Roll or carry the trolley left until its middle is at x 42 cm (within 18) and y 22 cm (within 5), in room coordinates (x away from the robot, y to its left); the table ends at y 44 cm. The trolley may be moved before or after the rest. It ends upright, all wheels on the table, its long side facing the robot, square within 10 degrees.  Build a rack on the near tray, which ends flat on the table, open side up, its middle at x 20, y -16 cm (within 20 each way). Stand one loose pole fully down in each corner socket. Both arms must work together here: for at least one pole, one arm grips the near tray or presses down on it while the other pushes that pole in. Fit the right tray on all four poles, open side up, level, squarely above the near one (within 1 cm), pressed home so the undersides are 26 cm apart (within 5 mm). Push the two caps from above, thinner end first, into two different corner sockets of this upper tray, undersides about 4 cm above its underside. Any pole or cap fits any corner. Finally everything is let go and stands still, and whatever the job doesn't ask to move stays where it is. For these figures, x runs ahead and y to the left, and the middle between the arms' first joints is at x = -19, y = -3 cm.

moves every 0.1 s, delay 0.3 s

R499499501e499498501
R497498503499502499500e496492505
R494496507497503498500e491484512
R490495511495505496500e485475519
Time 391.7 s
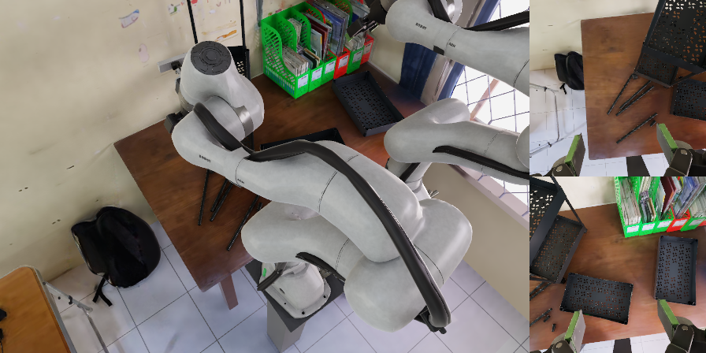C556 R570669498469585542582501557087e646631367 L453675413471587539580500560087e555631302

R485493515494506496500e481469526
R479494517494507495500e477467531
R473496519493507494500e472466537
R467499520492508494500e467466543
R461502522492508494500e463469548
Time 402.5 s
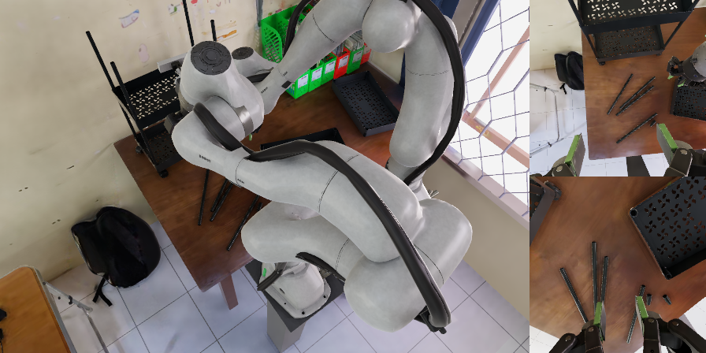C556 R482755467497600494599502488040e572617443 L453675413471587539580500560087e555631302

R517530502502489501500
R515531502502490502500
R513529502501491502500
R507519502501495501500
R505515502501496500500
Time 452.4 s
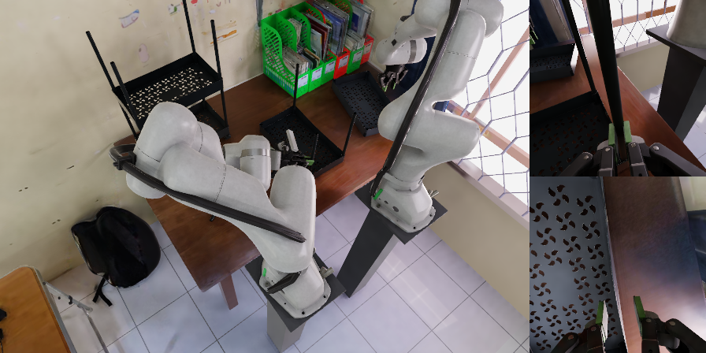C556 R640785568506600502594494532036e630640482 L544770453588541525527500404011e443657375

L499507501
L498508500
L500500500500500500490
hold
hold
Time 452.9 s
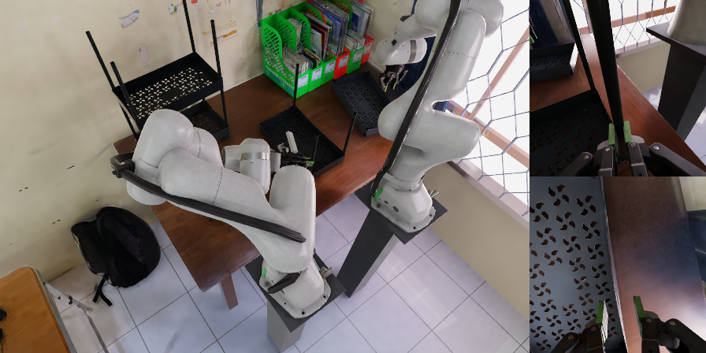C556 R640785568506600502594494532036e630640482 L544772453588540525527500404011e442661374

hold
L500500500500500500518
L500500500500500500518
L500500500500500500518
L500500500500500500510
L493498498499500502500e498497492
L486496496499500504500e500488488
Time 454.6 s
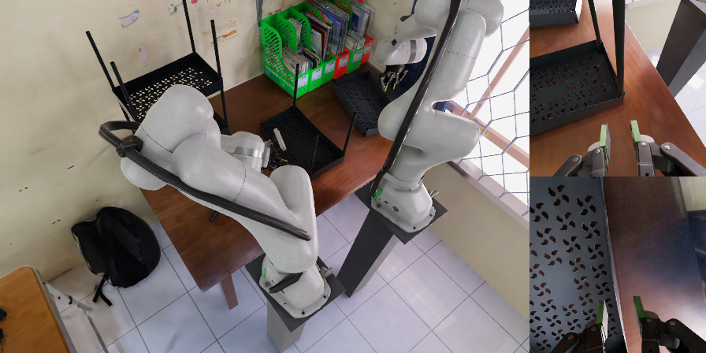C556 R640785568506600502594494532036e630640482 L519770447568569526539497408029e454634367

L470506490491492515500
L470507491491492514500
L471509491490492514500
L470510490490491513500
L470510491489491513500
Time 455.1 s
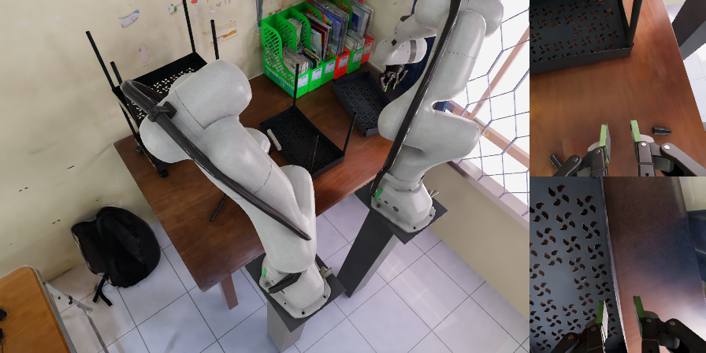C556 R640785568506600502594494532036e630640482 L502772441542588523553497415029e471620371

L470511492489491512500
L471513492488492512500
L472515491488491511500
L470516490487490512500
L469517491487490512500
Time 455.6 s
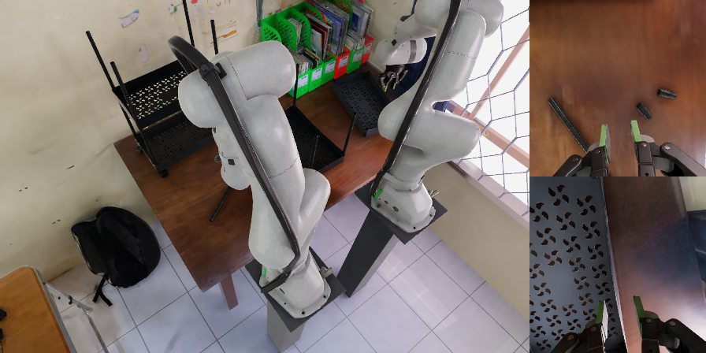C556 R640785568506600502594494532036e630640482 L487777436518598511567495426029e490615383

L468518491486490512500
L468517491486490511500
L470516491487490511500
L473514491488491510500
L482509494492495507500
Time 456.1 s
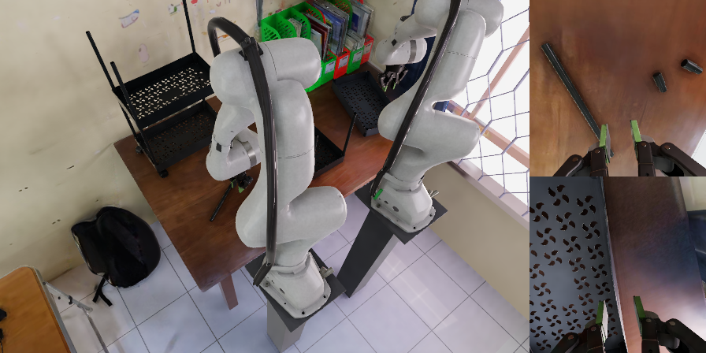C556 R640785568506600502594494532036e630640482 L473785431499599490581494441029e502619396

L485507496494496505500
L485506494494495505500
L484508494493495506500
L489507498494496505500
L492504497496498503500
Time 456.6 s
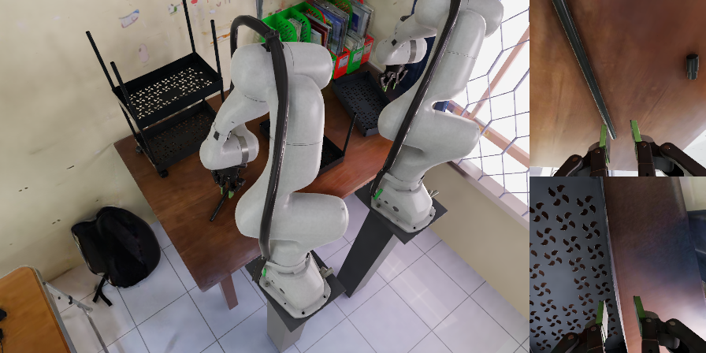C556 R640785568506600502594494532036e630640482 L463790428490596474588496453029e510627407

L491503497497498502500
L491504497497498503500
L492505497497498503500
L492505497496498503500
L492503497497498503500
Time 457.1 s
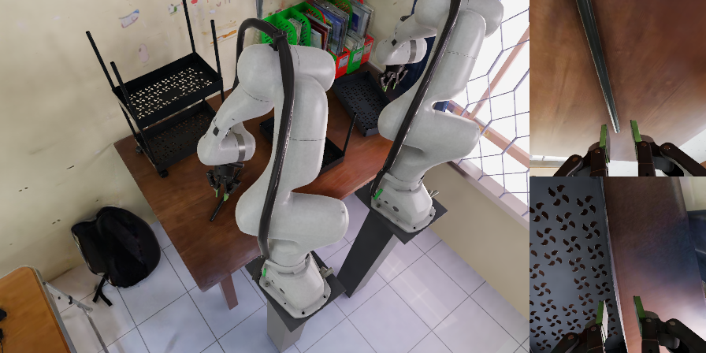C556 R640785568506600502594494532036e630640482 L459792426486593466591498459029e513632412

L494502499498499502500
L498501499
L499501498
L498501499
L498501499
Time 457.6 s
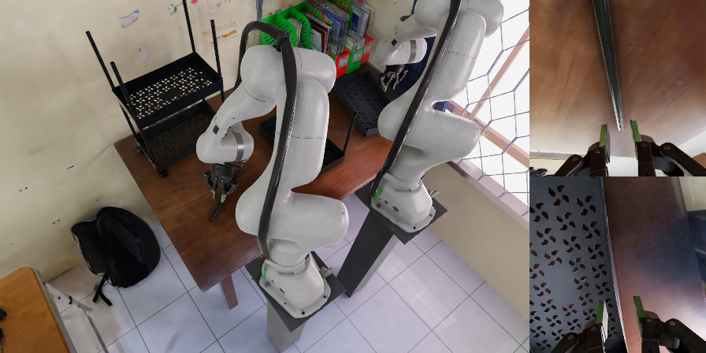C556 R640785568506600502594494532036e630640482 L456794426484591462592500461029e514635415

L498500499
hold
hold
hold
hold
L500505500
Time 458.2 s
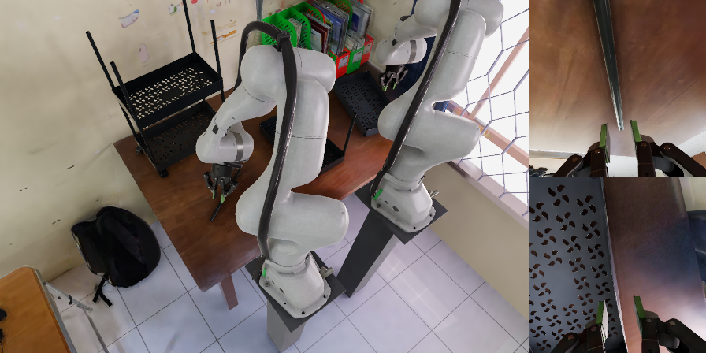C556 R640785568506600502594494532036e630640482 L456794425484591461592500461029e514636415

L499511499
L499518500
L500521500
L501518501
L501514501
L500509501
L500507501
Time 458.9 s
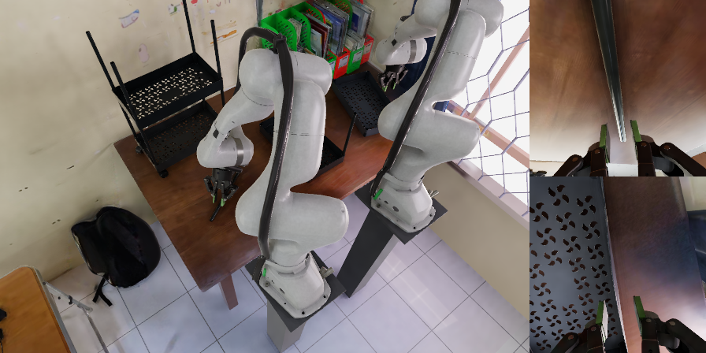C556 R640785568506600502594494532036e630640482 L455801425483590461592500461029e513640418

L501504501500501500470
L501502501500501500470
L501500501500500500473
L500500500500500500483
L500500500500500500488
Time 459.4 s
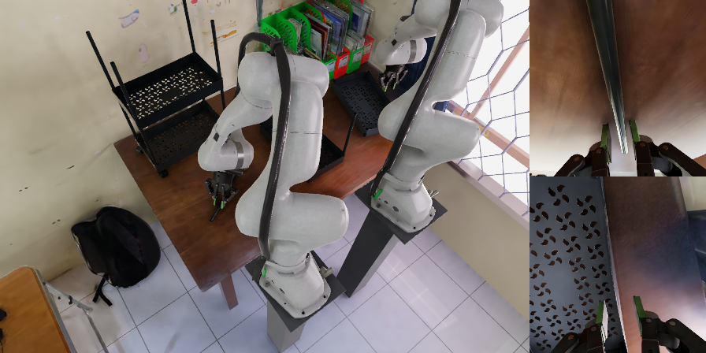C556 R640785568506600502594494532036e630640482 L456804425483590461592500461022e512644421

L500500500500500500488
L500488500503500499488
L501476500505501497490
L505464509510502494490
L509464519513502493490
L512474526514502493490
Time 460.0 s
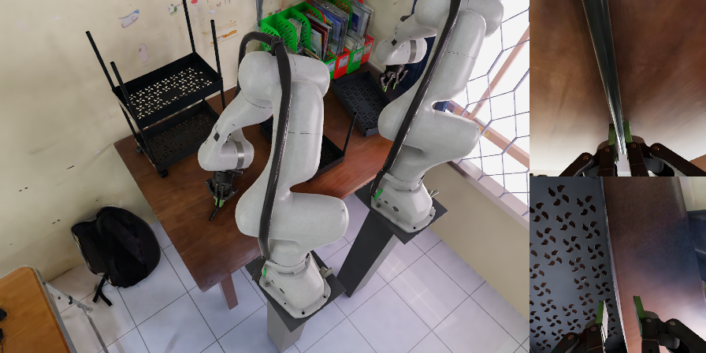C556 R640785568506600502594494532036e630640482 L455802426483591463592500460011e512642419

L514483525512503493490
L513488527512503494490
L512486527512502493490
L513484527512502493490
L512484527511502493490
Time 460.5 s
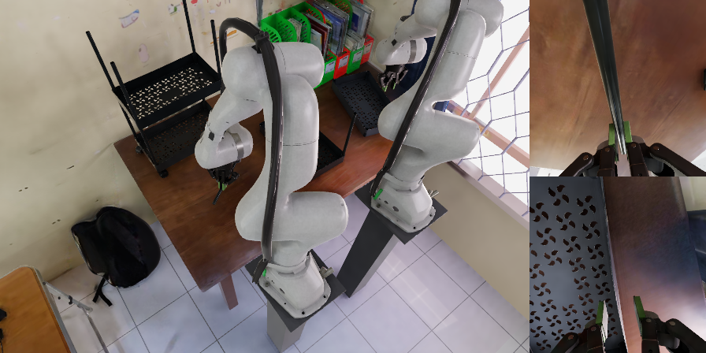C556 R640785568506600502594494532036e630640482 L460788437493598484590500456011e505626405

L512485528512502494490
L513486528512503493490
L512486528512503493490
L512486529512502493490
L513487531513502493490
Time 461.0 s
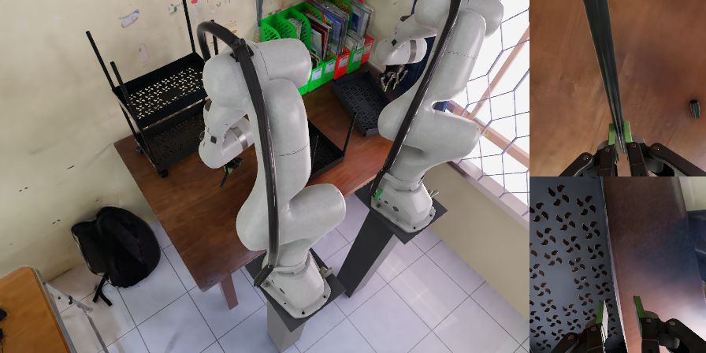C556 R640785568506600502594494532036e630640482 L466780452504600505588499452011e496621397

L513488530513502493490e470504487
L511491531512502493490
L511491532512502493490
L513493532513502492490
L513493532513502492490
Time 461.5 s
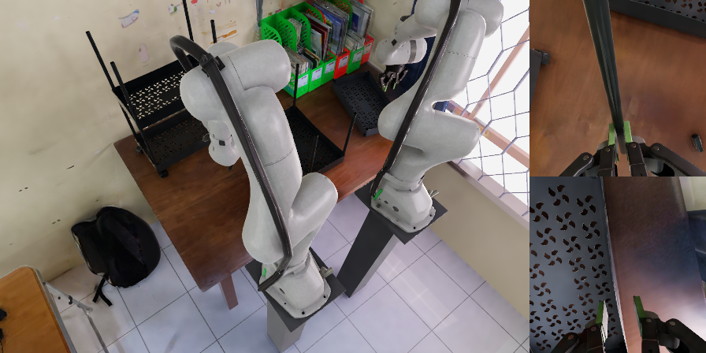C556 R640785568506600502594494532036e630640482 L472773467516595526586499449011e485621390

L511495531513502492490
L512495533512502492490
L513496533512501493490
L512498532512501493490
L511498533513501492490
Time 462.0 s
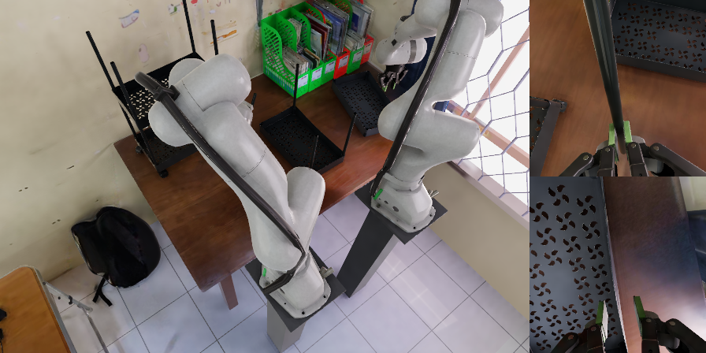C556 R640785568506600502594494532036e630640482 L479770484531584545583499445011e466631385

L510498532513502492490
L510497533512502492490
L512497532511501493490
L513499533511501493490
L511500529511501494490e486549498
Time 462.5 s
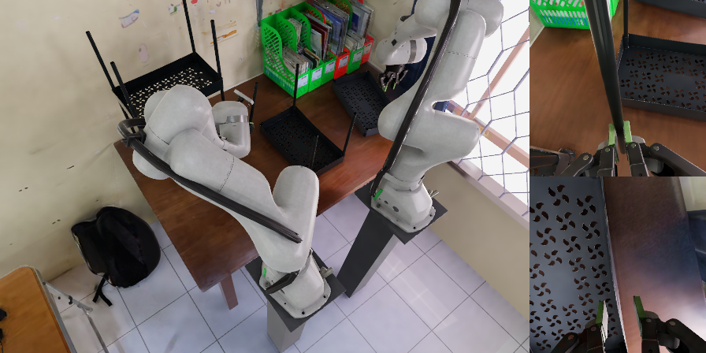C556 R640785568506600502594494532036e630640482 L485769500544567560582499442011e449652382

L506500518507501496490
L506500513505500497490
L508499513504500498490
L509502515504500498490
L505505512503500498490
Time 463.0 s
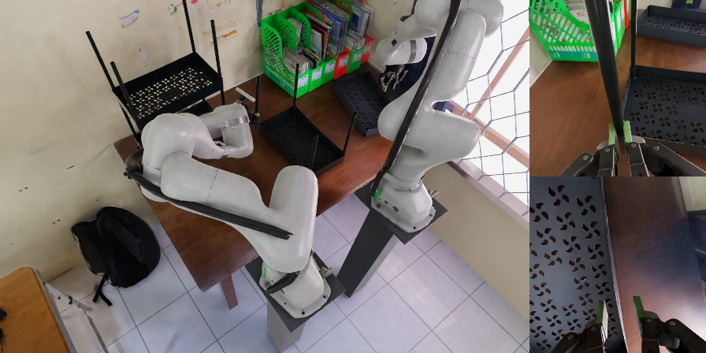C556 R640785568506600502594494532036e630640482 L491770513551551569580500441011e442673382

L503501508503501499490
L502499507503501499490
L503500506
L503501507502500499490
L504501507
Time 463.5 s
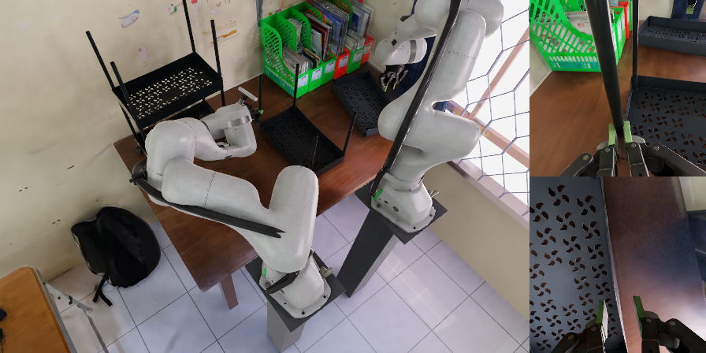C556 R640785568506600502594494532036e630640482 L495771519554546571580500440011e442681383

L503501507502500499490
L502500505
L500499503
L499498501
L499498501
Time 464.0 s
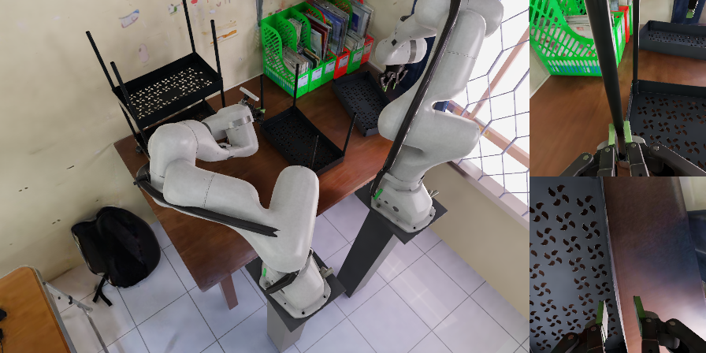C556 R640785568506600502594494532036e630640482 L497772521555543572580500440011e442684385

L499498500
hold
hold
hold
hold
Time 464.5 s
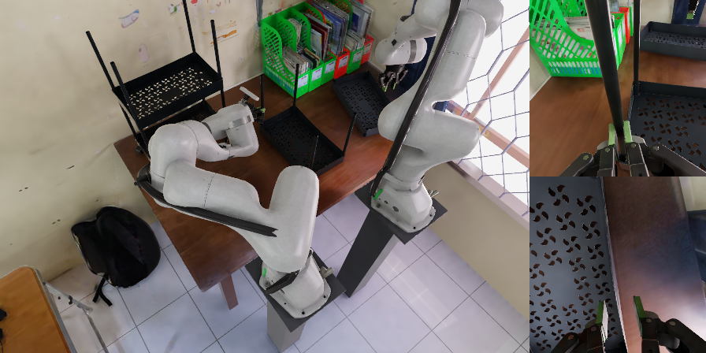C556 R640785568506600502594494532036e630640482 L497772522555542572580500440011e442685385

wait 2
L498501498
L496503497
L496505496
L498507497
L499507499
L500508501
L500508501
L500510501
L500510501
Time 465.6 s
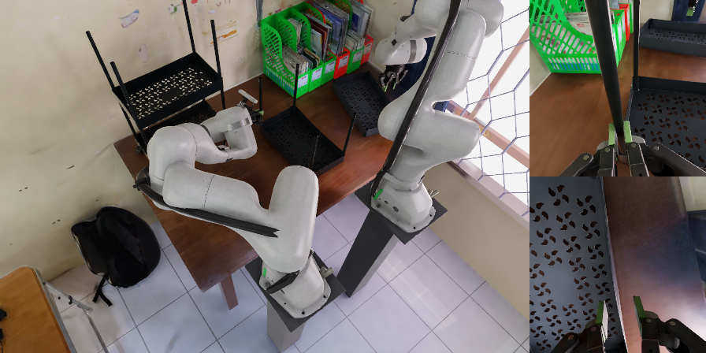C556 R640785568506600502594494532036e630640482 L495774520555543572580500440011e442686384

L500509501
L500508502
L500508501
L500508501
L500508501
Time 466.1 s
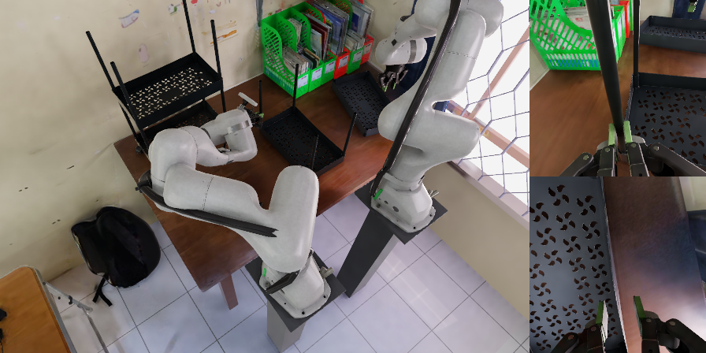C556 R640785568506600502594494532036e630640482 L495777520555543572580500440011e442689384

L501504502e502499505
L500504501e502498505
L500505501
L500505501
L500504501
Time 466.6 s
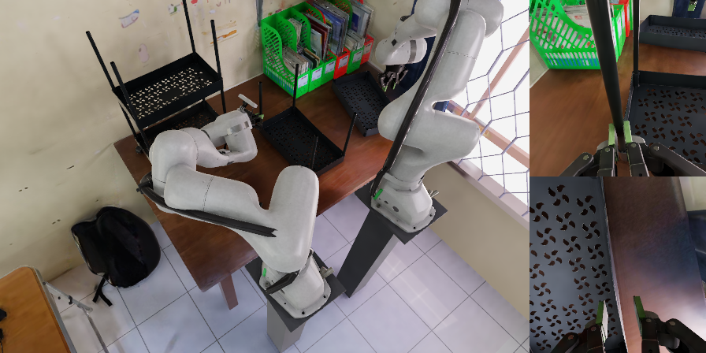C556 R640785568506600502594494532036e630640482 L495779520555542572580500440011e442690384

L500504500
L500504500
L500504500
R500507500 L500504500500500500518
R500513501 L500504500500500500518
R500524502500500499494 L500504500500500500518
R501528503500500499494 L500500502500500500510
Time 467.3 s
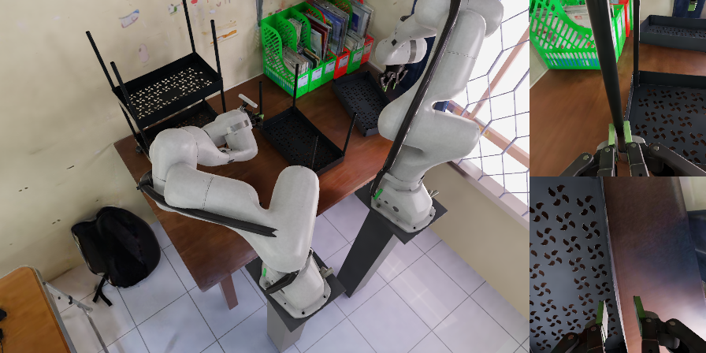C556 R640786568506600502594494532036e630641482 L495779520555542572580500440011e442689385

R500526502500500499495 L495496496
R501520502 L491495488
R501513501 L486489477
R500510502 L484484471
R501506501 L489487479
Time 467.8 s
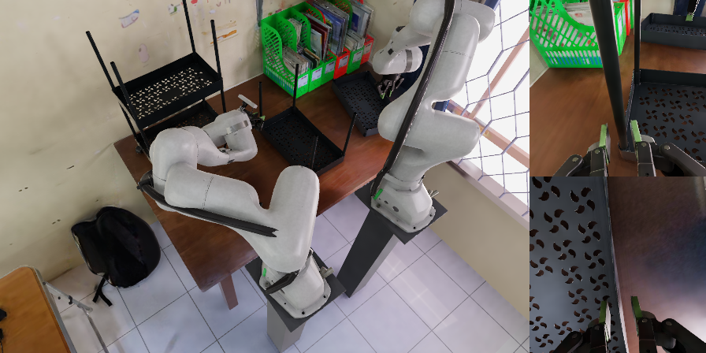C556 R640797568506600501594494533030e630648487 L494780520554543572580500440029e442689384

R501502501500500500470 L497481484499502501500e498473490
R501500501500500500470 L503475487498503502500e501465495
R500500501500500500472 L501466482498503502500
R500500501500500500483 L499478486
R500500500500500500493 L500482485499502500500
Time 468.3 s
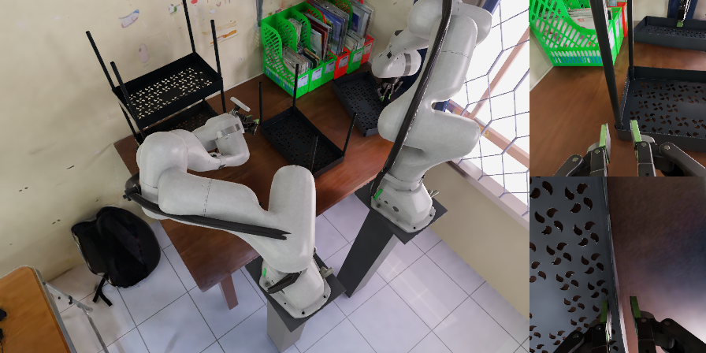C556 R640801568506600501594494533023e630651488 L489772510555543571579500439029e439680375

L502477486499503501500
L503465483498503502500
L501476486
L501481486499502500500
L502477486498503501500
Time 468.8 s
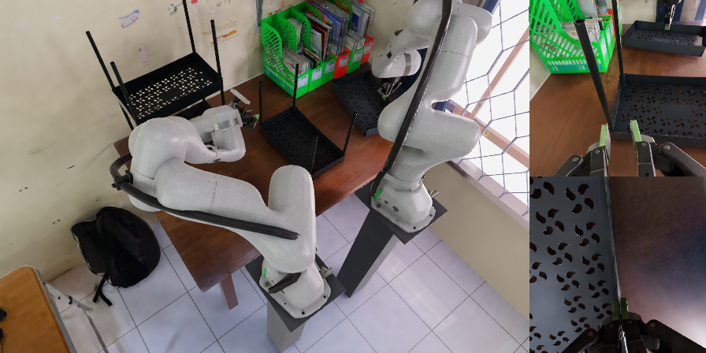C556 R640801568506600502594493533004e630651488 L489758503557546568576501435029e440663370

L502465482498503502500
L501476486
L501481486499502500500
L501478486498503500500
L502466482497503502500
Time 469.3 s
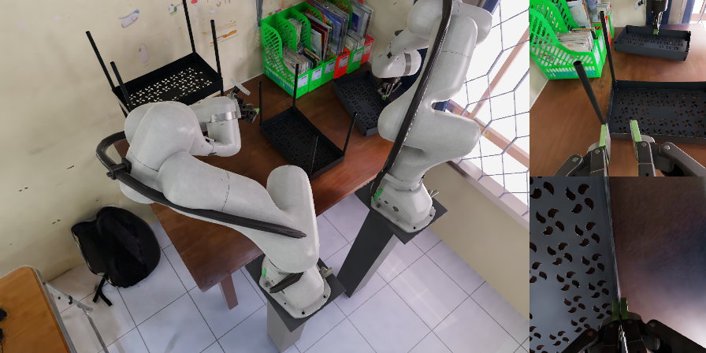C556 R640801568506600502594493533004e630651488 L490744497558550564573501432029e446646364

L501477486498502502500
R500488500 L502473483499503501500
R500475500 L502461478498504501500
R500455499 L501447470496505502500
R499445498 L503450468496505503500
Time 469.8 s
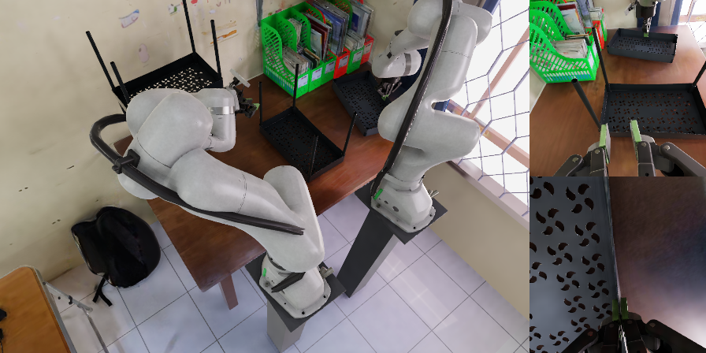C556 R640800568506600502594493533004e630650487 L491732490560552561570501429029e455631357

R499443498500498501497 L502461477498503501500
R499445498 L500470480498502501500
R499455498 L501487489
R498461499499498500497 L501497496
R497466499 L501504499
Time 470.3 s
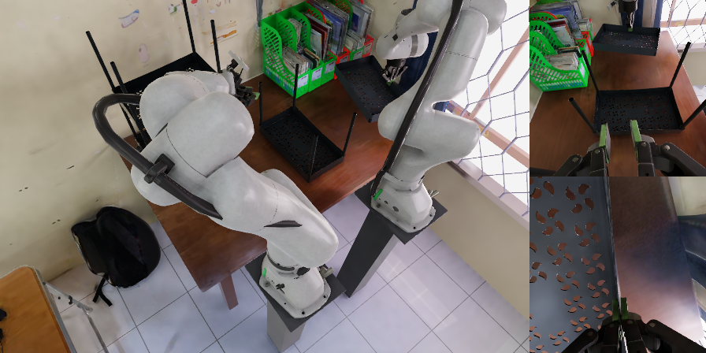C556 R640776569507600502594493534004e629636479 L491709479563556554565501424029e472616344

R499479499 L500502500
R500477498
R499473499500498501497
R498461499
R498474498
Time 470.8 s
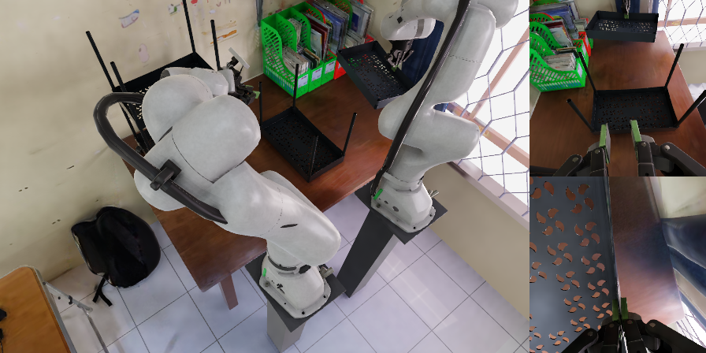C556 R640759569507600502593493535004e628626471 L492707477563557553565500424029e474615341

R498479498
R499475500500498501497
R498461500
R498474498
R494480496500499500497
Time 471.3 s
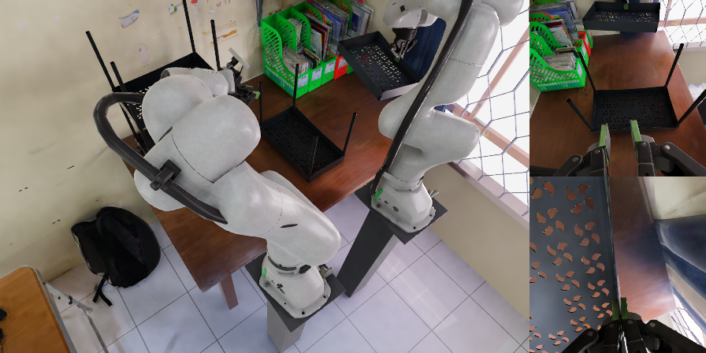C556 R640746569506600502593493537004e626621465 L492707477563557553565500424029e474615341

R491476495500498500497
R488462494
R492476493
R487488491500498501497
R480489487500497501497
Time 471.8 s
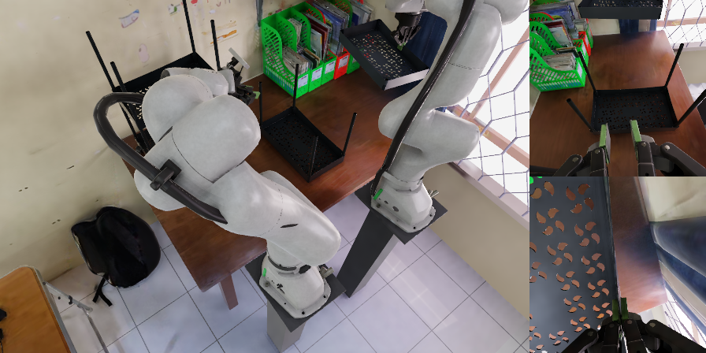C556 R637730569507600502592493540004e623616459 L492707477563557553565500424029e474615341

R478482487
R477485483500498500497
R475495482
R469498480501498501497
R469496479501498501497
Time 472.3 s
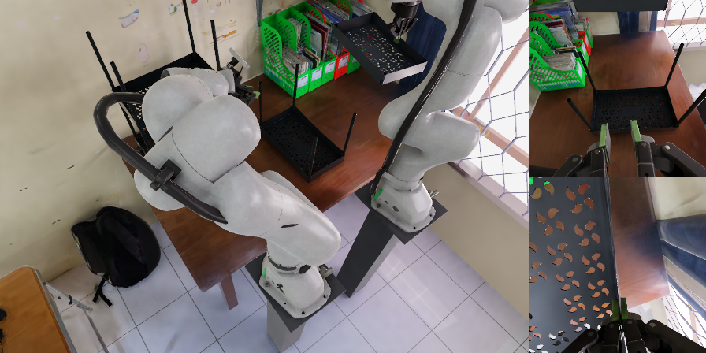C556 R629721563507600502590493542004e618611450 L492707477563557553565500424029e474615341

R471498479
R471499480500498500497
R470498480
R470499479501498501497
R471499480
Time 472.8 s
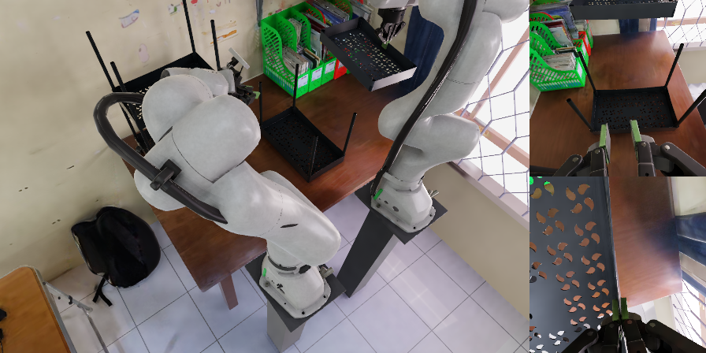C556 R614720553506600502589494546004e612607442 L492707477563557553565500424029e474615341

R471499479501498501497
R470498479
R470498479501498500497
R471498480
R470499480500499501497
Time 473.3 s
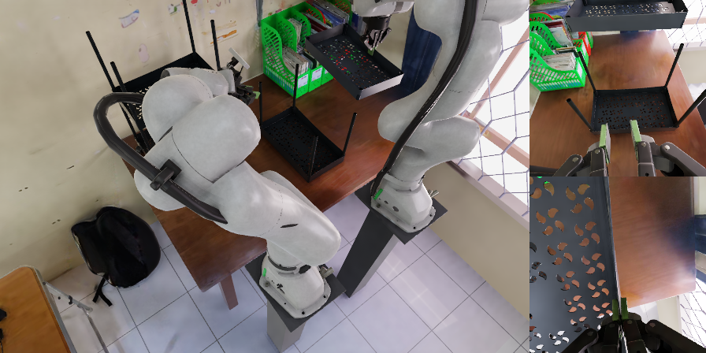C556 R599719543506600503587494549004e606605432 L492707477563557553565500424029e474615341

R470499480500498501497
R471499479
R471498479500498500497
R470498479
R470498479500499501497
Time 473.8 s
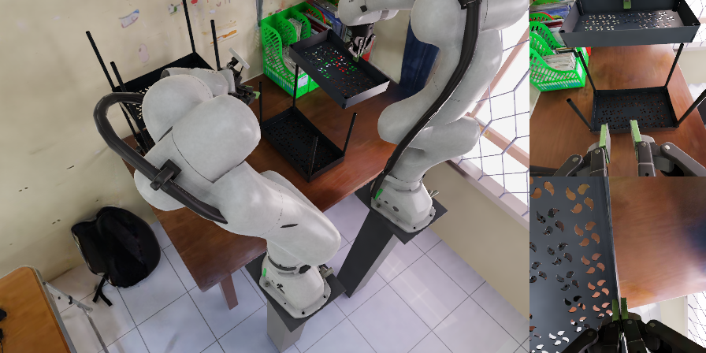C556 R584719532506600503585494552004e602604424 L492707477563557553565500424029e474615341

R471498479501498501497
R472498479
R474498481500499500497
R483499488
R487502491500499501497
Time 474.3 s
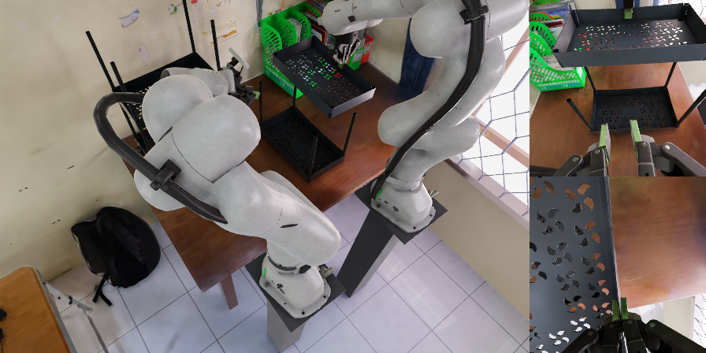C556 R568718522506600503583493555004e599604416 L492707477563557553565500424029e474615341

R488504492
R486505491
R489503493
R493501496
R497503498
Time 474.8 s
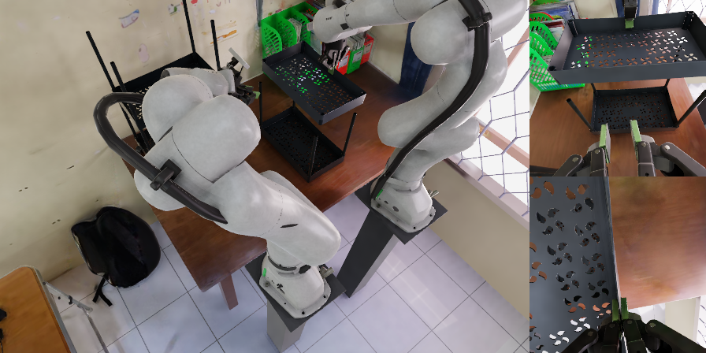C556 R560720516506600503582493557004e599604413 L492707477563557553565500424029e474615341

R499506499
R499508500
R499508500
R499507501
R500505500
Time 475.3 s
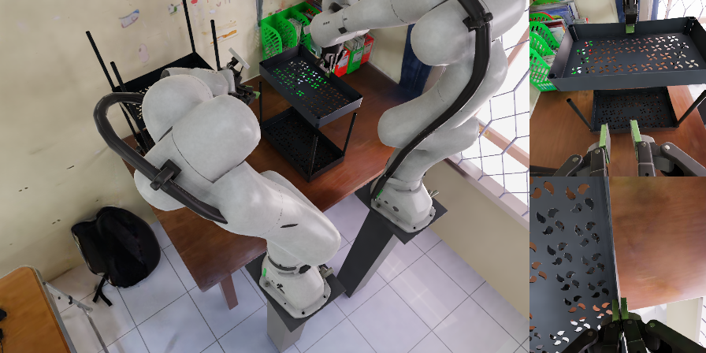C556 R557722514506600503582493557004e598604414 L492707477563557553565500424029e474615341

R499503500
hold
hold
hold
hold
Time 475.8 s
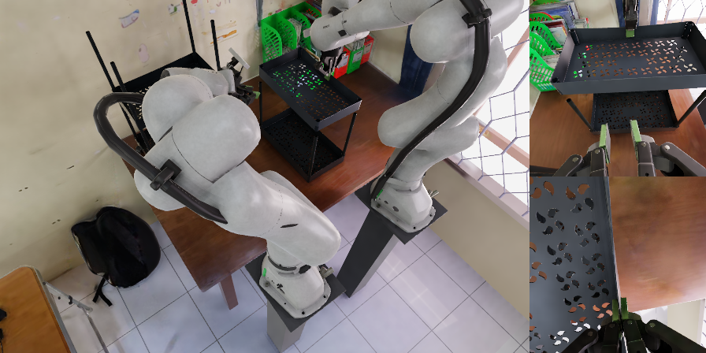C556 R557724514505600504582494557004e598604415 L492707477563557553565500424029e474615341

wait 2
R499502500500499500497
R499505499
R499506499
R499506500500498499497
R498506500
R498505499
R499506500
R500506500
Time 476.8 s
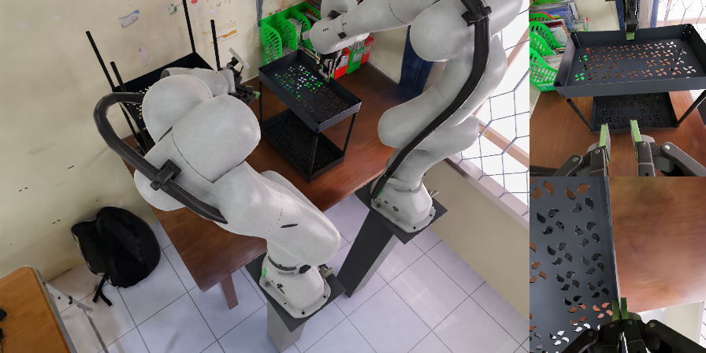C556 R557727513506600504581493558004e598604417 L492707477563557553565500424029e474615341

R499506501
R499506501
R500506501
R500505500
R500506500
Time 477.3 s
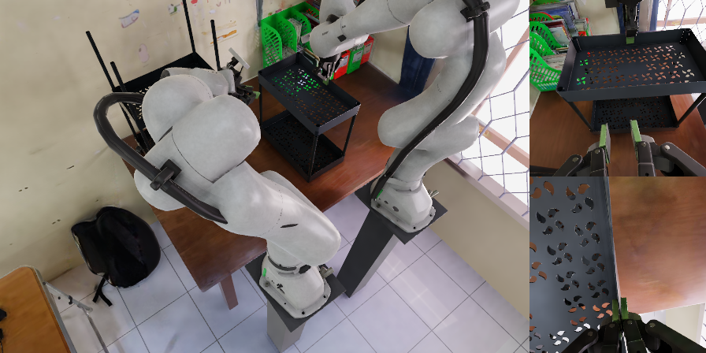C556 R556730513506600504581493559004e598604419 L492707477563557553565500424029e474615341

R499506500
R500506501
R500506501
R500506501
R499506500
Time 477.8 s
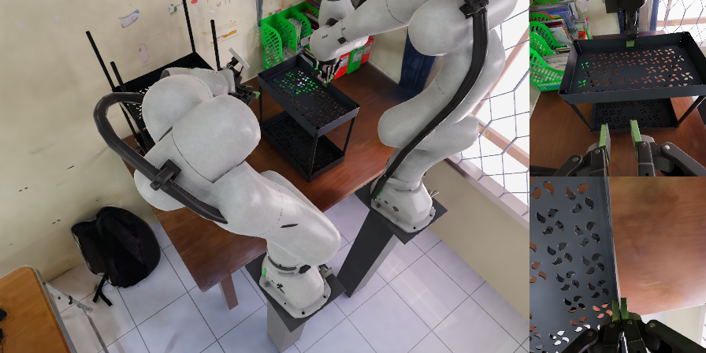C556 R556732513506600504581493559004e598604421 L492707477563557553565500424029e474615341

R500506501
R500506500
R500506500
R500506500
R500504500
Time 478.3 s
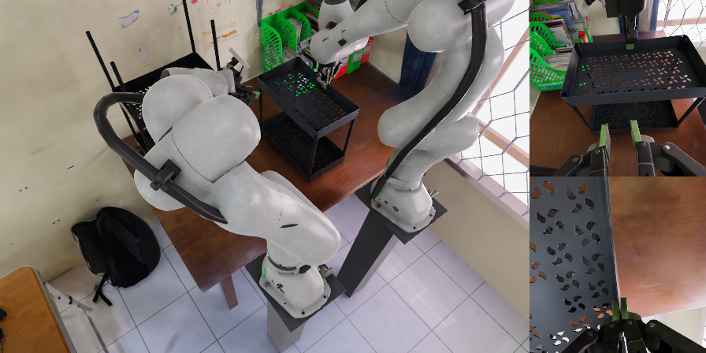C556 R556735513506600504581493559004e598604423 L492707477563557553565500424029e474615341

R500504500
R500500500
hold
hold
hold
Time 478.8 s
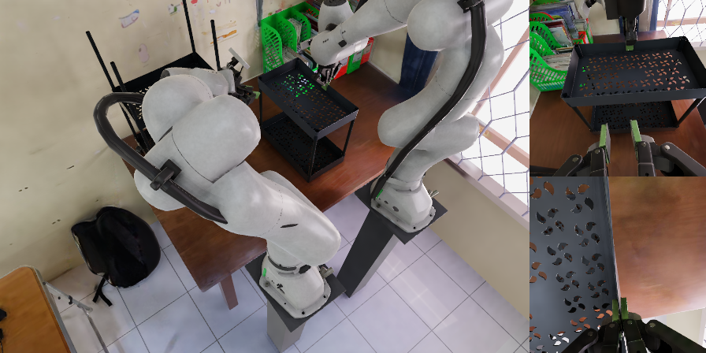C556 R556736514506600504581493559004e599604424 L492707477563557553565500424029e474615341

R500500500500500500533 L499506494497499503500
R500500500500500500533 L499513489495498505500
R500500500500500500531 L499521481491496508500
R500500500500500500521 L499525478490495509500
R500490500500500500511 L498527476489495511500
R500481500 L499526477489495511500
R503468499 L498524478490496510500
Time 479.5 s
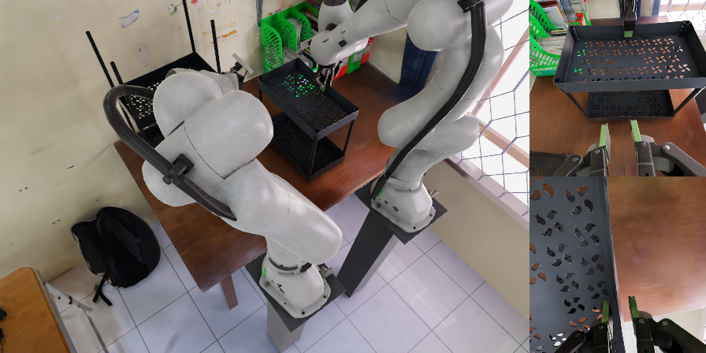C556 R556736514506600504581493559029e599604423 L491714472556567550568499426029e480612341

R505465498499500501500 L498523479490496509500
R504474499 L498515485493497506500
R513480500497500504500 L499518484493497508500
R522482501495500507500 L498523481491495509500
R519485501497500506500 L499518485493497507500
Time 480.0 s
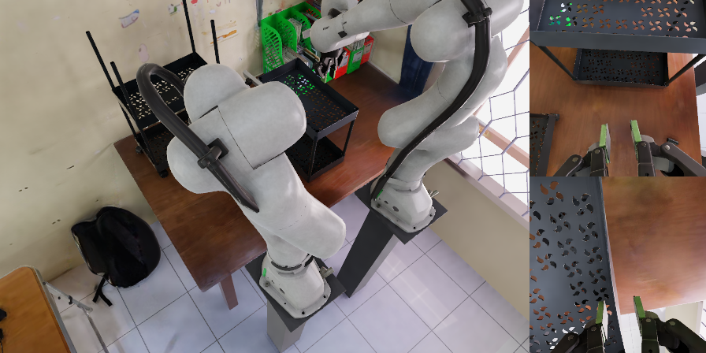C556 R557724514506600504581493559036e599604415 L490726462539583540573498432029e491607343

R517489500497499505500 L500515488494497506500
R519494499496499506500 L498520484491495507500
R531488502494500509500 L499531478488495509500
R530487502494500509500 L501529482489495509500
R526488500495500508500 L500528483489494508500
